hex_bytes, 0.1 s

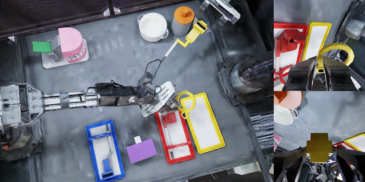R 227 709 419, -49 79 -36, 77 20 -60, 44. L 142 777 136, 74 67 -3, 60 -64 47, 8. Camera 887, 0 97 24, 100 1 0

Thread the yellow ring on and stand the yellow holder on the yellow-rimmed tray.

79B78385A7887E385DFFF8007B87C97A782B88AFFF
